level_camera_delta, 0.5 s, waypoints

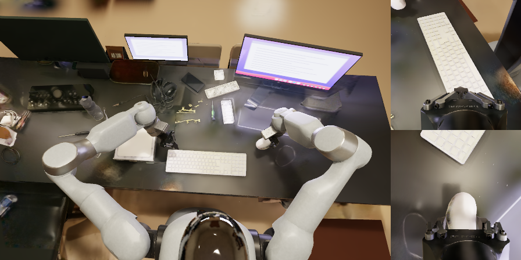R 376 1219 411, 1 100 1, -49 0 87, 62. L -94 1148 353, 44 86 -23, -46 0 -89, 0. Camera 1282, 0 93 37, 100 1 0

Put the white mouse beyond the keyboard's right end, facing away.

R484500432499433500487 L500500500500500500500
